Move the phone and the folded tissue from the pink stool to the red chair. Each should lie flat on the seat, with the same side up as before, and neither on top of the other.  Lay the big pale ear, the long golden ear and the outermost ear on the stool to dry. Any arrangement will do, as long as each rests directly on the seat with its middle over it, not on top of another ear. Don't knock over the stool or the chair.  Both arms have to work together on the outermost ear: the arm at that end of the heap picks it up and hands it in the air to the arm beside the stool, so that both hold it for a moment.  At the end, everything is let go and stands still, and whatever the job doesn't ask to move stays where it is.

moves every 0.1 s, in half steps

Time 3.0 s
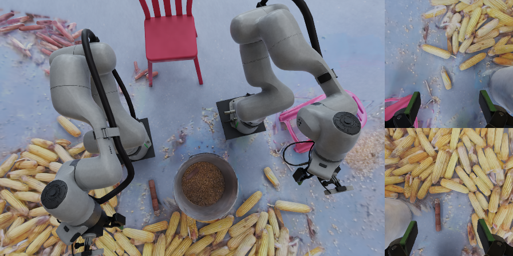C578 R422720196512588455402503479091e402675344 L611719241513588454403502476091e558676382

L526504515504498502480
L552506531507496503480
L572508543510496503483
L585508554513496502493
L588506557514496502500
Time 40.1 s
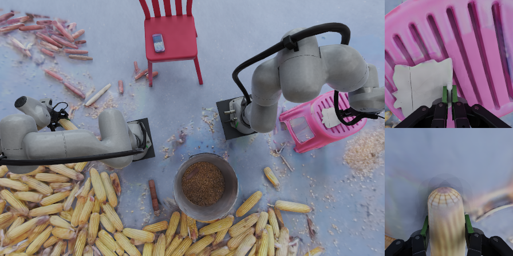C578 R291848329509599493565500576052e341699274 L682768319500600500600500506009e575648326

R501498498500500500460 L496504500500500500492
L496504500500500500492
L496504500
L496504500
L496504500
L496504500
L496504500
L496504500
L496504500
L496504500
L496504500
L496504500
L496504500
L496504500
L496504500
L496504500
L496504500
L496504500
L496504500
R503452504 L483458499
R505404504 L472412498
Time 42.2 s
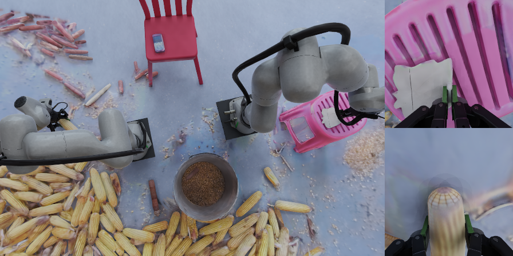C578 R291847329508599493565500576052e341698274 L682768319500600500600500506009e575648326

R518364518499496497490 L460366496
R534342523497494496490 L455326496
R533380514495496496490 L465354499
R553396528495494496490 L457360520502504496492
R570408544496488494490 L450370540503508499492
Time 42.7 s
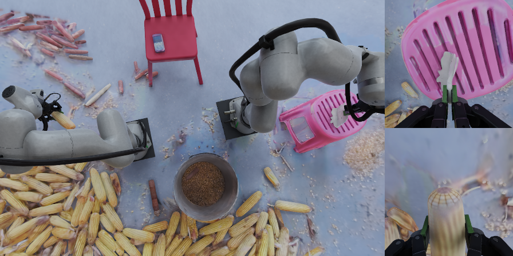C578 R294824335508600494562500579052e350682274 L676747319500600499600501506009e561650329

R577422557497484492490 L450396567503512499492
R575430560497484492490 L454420591504518497492
R568440557496484494490 L458446602504520497492
R562446556496484494490 L458464606503522499492
R561450558495482496490 L457474604503522499492
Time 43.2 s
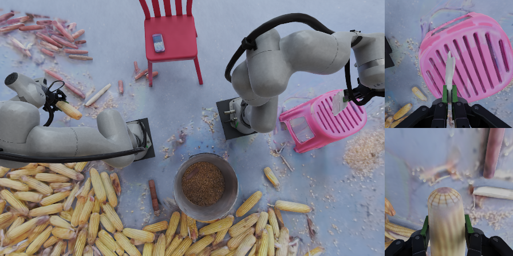C578 R306814346511599494556499583052e356674278 L671738331500600499600500500009e552652331

R557450561495482496490 L456480601503524499492
R558450563497482496490 L454480600503524499492
R558446565497484496490 L454480600503524499492
R557446562497484496490 L453480597503524499492
R557444561497484496490 L449480598504524497492
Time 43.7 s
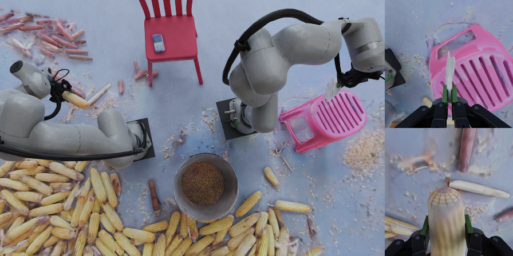C578 R319806359514599496547498588052e361669283 L666738351499600499599501489009e549653333

R560444560497482496490 L447480597504524497492
R558444559496482498490 L444480593501524498492
R559442557496482498490 L439480591501524498492
R562440556496482498490 L435480589501526498492
R560438555497484496490 L435480586503526499492
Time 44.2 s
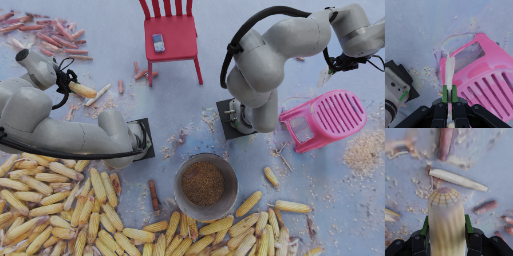C578 R330799369515599496538497592052e367664288 L660739366499600499598501479009e546655334

R562436552497484496490 L429480584501526498492
R562434552496484498490 L424480581501526498492
R563436550496484498490 L423480578501524498492
R564434548496482498490 L418480574502524496492
R565432544498482499490 L415480570502526496492
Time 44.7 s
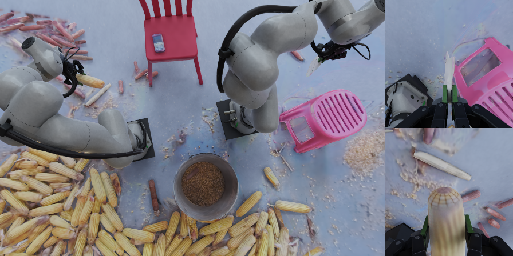C578 R343790378518598496530498595052e375659292 L650740381499600499595501468009e540657335

R562430543499482497490 L415480566502526496492
R562428536498484499490 L410482563501526498492
R561428534498484499490 L407484560501526498492
R560430533500484500490 L406484557501524498492
R561430531500484500490 L403484554502524496492
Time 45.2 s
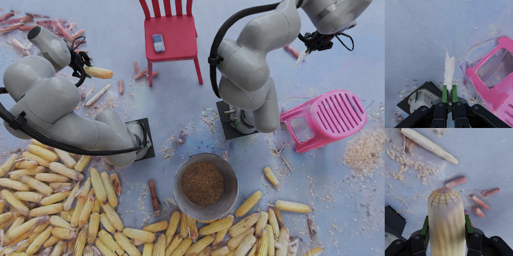C578 R359779385520598498519498598052e390653294 L635740394498600500590501457009e533662334

R561430529497484501490 L403484551500524496492
R561430531498484499490 L402484548500524496492
R566422538504482497490 L401486546500524496492
R566414543507482495490 L397486544501526498492
R568408543510484494490 L399486540501524498492
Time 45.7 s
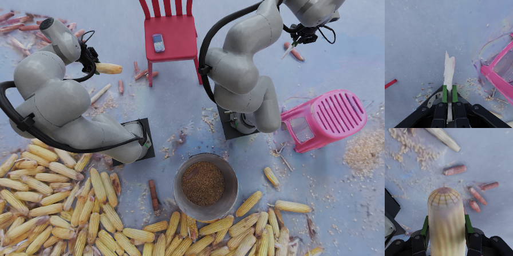C578 R373774387518598494510504599052e396651292 L620740404499600500585501447009e525667331

R573404542512484493490 L397486539502524496492
R575402538512484493490 L397484539500524496492
R576402536512484493490 L398484538500524496492
R578404533512484493490 L396484537500524496492
R578406531512484493490 L393484538500524496492
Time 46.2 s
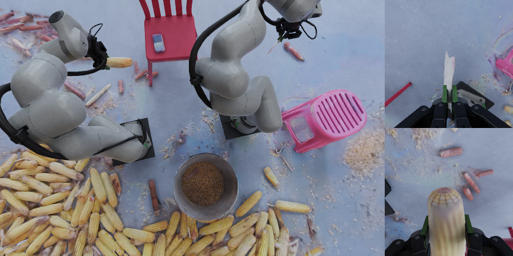C578 R388766390520598496500504600052e394651285 L604741411499600500578501438009e519672328

R577408528512484493490 L396482537501524498492
R579410524512484494490 L394484536501524498492
R582410524512482494490 L392484535499524497492
R581412521512484494490 L393484533499524497492
R582414519512484493490 L391484532500524496492
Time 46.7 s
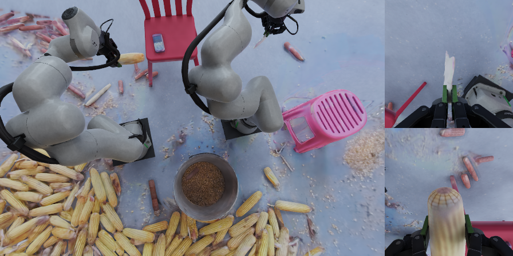C578 R405760390521598498491504599052e393651280 L587741418498600500571501430009e514677324

R585416516512482493490 L390486532500524496492
R585418516512482493490 L391486528500522496492
R588420515513482491490 L391488528500522496492
R592424515513482491490 L390488525500524496492
R592426517516482490490 L391488523499524497492
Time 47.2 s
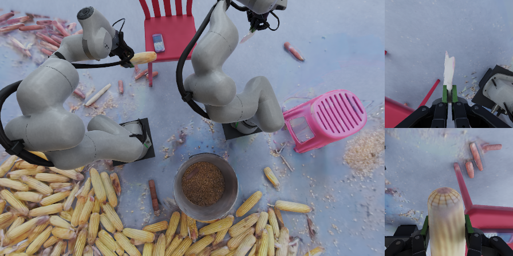C578 R421757387521598498481506598052e394652277 L570742424499600500563501422009e510682321

R565430522516486490490 L389490523499524497492
R539432530518492491490 L389490523499522497492
R517434535518494491490 L392490522500522496492
R509434537518496491490 L390492521500522496492
R509436537518496491490 L387492519500524496492
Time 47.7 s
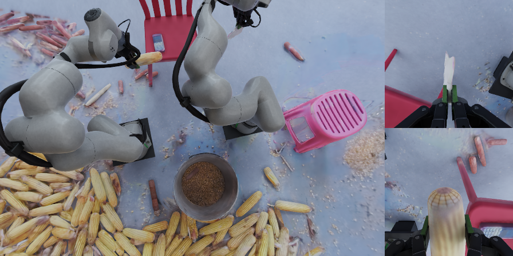C578 R427756386521598498478506597052e394652275 L555742429498600500556501417009e508685319

R507436537518496491490e474512476 L389492518500524496492
R505442531514496493490e476510480 L388494517498524495492
R503456521509498495490 L388494515498522495492
R503476512 L389496514497522496492
R502494505 L389496514497522496492
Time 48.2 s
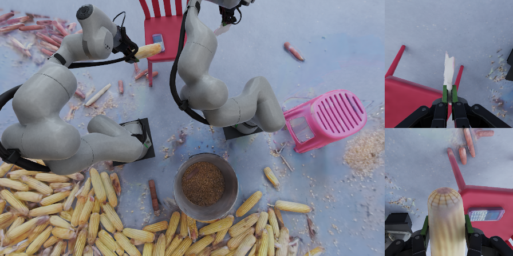C578 R428747390526596507476499597052e391653271 L535742433498600500545501411009e506689319

R499506502 L387496515499524497492
R497510501 L389496514500522496492
R495508502 L389498514498522495492
R493506501 L388500513498522495492
R495504502 L390500512498522495492
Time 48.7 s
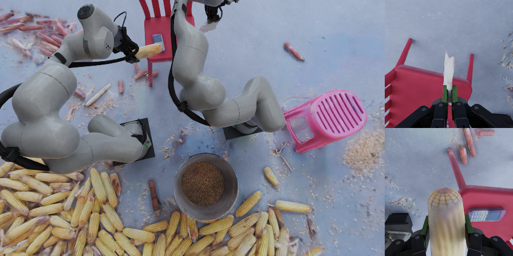C578 R428748391526596507477500597052e390653272 L519742436498600501537502407009e504691319

R496502500 L391500515498524495492
L392502517496524494492
L397502517495524496492
L394504518495522496492
L394504518496522494492
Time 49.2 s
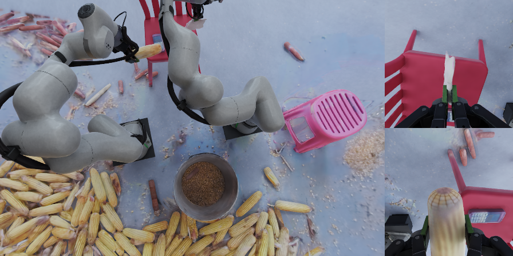C578 R428749391525597506477500597052e391653273 L500742440497600501525502403009e503693321

L399506516496522494492
L421506509496518494492
L432506508496516494492
L440506505496514494492
L441506503496514494492
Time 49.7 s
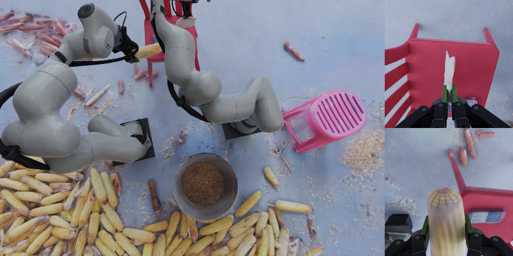C578 R428749391524597506477500597052e391653273 L488742443498600502518502402009e502695325

L445508503496512494492
L451508501496512494492
L456508499496510494492
L461508499495510496492
L461510497495510496492
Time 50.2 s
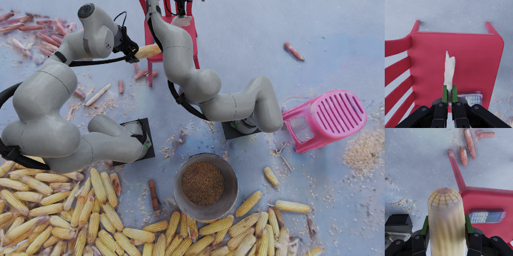C578 R428749391524597506477500597052e391653273 L482742444498600502515502401009e502695327

L462510495495510496492
L464510496496510494492
L469510494496508494492
L475510492496506494492
L477510491496506494492
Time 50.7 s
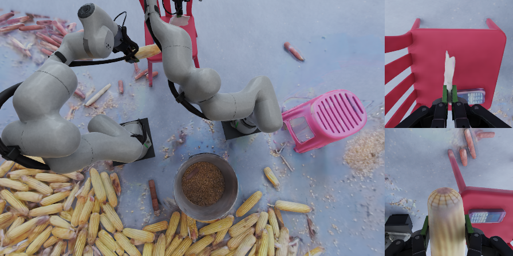C578 R428749391525597506477500597052e391653273 L480742445498600502513502401009e502696329

L480510491495506496492
L480510491495506496492
L482510491495506496492
L485508495498504495492
L492506498
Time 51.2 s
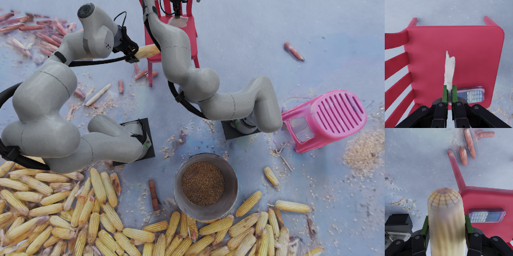C578 R428748391525597506477500597052e391653273 L478743444499600500511500401009e502697329

hold
hold
L503494499
L503492499
L501494498
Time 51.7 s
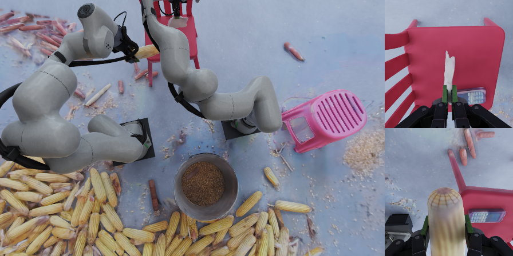C578 R428748391525597506477500597052e391653273 L478744444501600500510500401009e501699330

L501496498
hold
hold
hold
hold
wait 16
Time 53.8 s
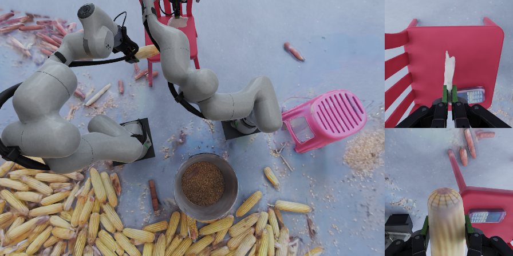C578 R428748390525597506477500597052e391653273 L478743444500600500510500401009e501698330

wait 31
L503528488498502499492
L506554474498504499492
L508574464
L509578449
L509576435504504500492
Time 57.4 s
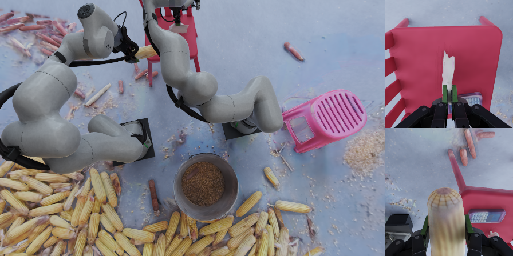C578 R428748390525597506477500597052e391653273 L478753439500600497509497400009e500700325

L510570432507504499492
L509568429507502499492
L511568430508502502492
L511564439508502502492
L511546459508502502492
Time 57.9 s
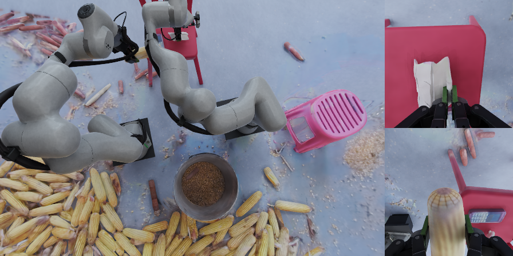C578 R428748391525597506477500597052e391653273 L479765424501600496509496400009e500704310

L511538468508502502492
L510532474508502502492
L509530477507502503492
L507526481507502503492
L505522485507500503492
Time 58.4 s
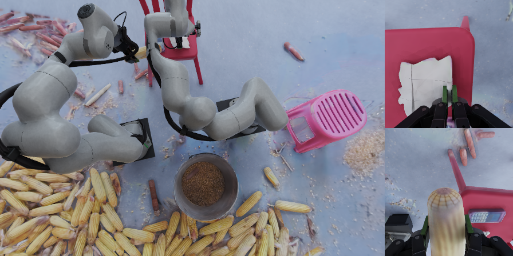C578 R428748391525597506477500597052e391653273 L480770418501600496508496400009e500707304

L503518488508500502492
L503514493508500502492
L503514493510500503492
L503514495510500503492
L503514495508502502492
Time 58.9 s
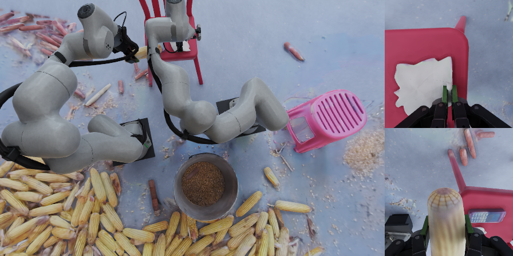C578 R428748391525597506477500597052e391653273 L480773415501600496508496400009e501708300

L503508499508502502492e501524479
L502504505507502503492e499522484
L501502507507502503492
L501500507507502503492
L499500506507502503492
